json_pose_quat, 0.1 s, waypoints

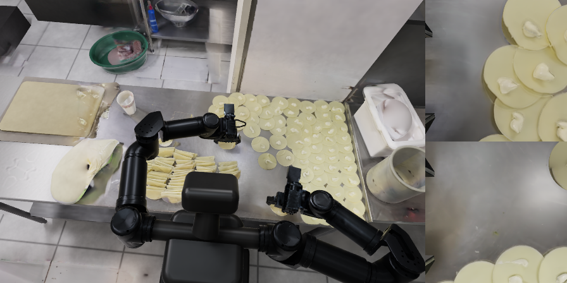R 182 -297 54, 10 -2 -99, -18 -98 0, 87. L 478 -55 25, 16 1 -99, 6 -100 0, 85. Camera -118 -15 1148, 47 2 -88, 8 -100 2
{"right": {"position": [0.182, -0.297, 0.054], "rotation": [0.006, 0.994, -0.093, 0.053], "gripper": 0.087}, "left": {"position": [0.478, -0.055, 0.025], "rotation": [0.002, -0.996, -0.030, -0.079], "gripper": 0.085}}

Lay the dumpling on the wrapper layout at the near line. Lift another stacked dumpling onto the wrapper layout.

{"right": {"position": [0.182, -0.297, 0.036], "rotation": [0.009, 0.995, -0.088, 0.052], "gripper": 0.085}, "left": {"position": [0.478, -0.055, 0.018], "rotation": [0.003, -0.997, -0.030, -0.078], "gripper": 0.081}}
